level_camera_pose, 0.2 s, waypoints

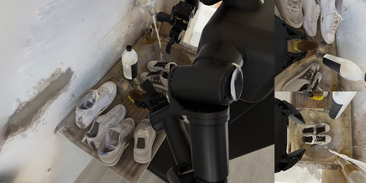R 211 725 734, 0 100 0, 57 0 82, 102. L 12 837 459, -46 74 49, 69 -4 72, 46. Camera 887, 0 85 52, 100 0 0
R553681434500600500557500582102 L503709365454574549569496572046

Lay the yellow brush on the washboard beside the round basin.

R553681434500600500557500582103 L507720362455576548569495572000
